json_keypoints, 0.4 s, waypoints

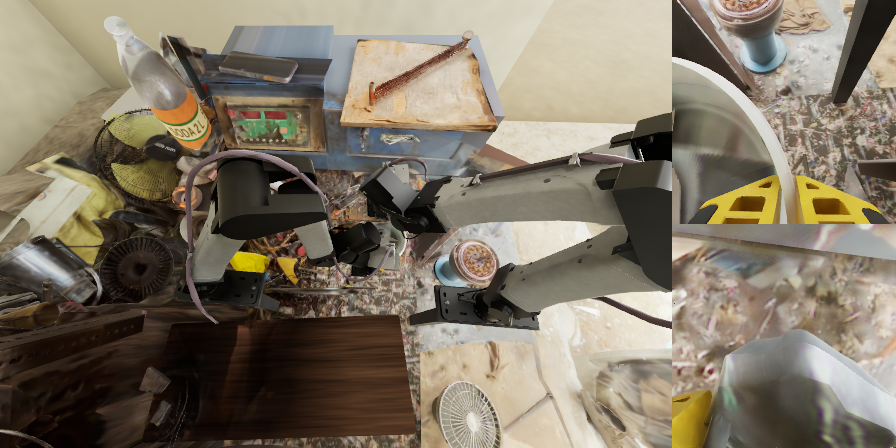R 252 -100 58, 67 1 -74, 9 -99 7, 71. L 114 -92 -72, 6 -67 -74, -99 5 -12, 6. Camera -81 -2 586, 43 7 -90, 8 -100 -4
{"right": {"points": [172.1, -101.1, 147.6, 248.3, -54.8, 55.2, 256.7, -145.4, 61.8]}, "left": {"points": [107.1, -11.3, 16.5, 101.1, -90.9, -74.1, 126.5, -92.3, -70.9]}}

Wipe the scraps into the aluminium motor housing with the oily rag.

{"right": {"points": [206.0, -105.6, 150.3, 286.3, -64.8, 61.9, 293.8, -142.6, 67.4]}, "left": {"points": [106.3, -31.6, 16.6, 104.5, -111.2, -73.7, 124.4, -112.0, -71.3]}}
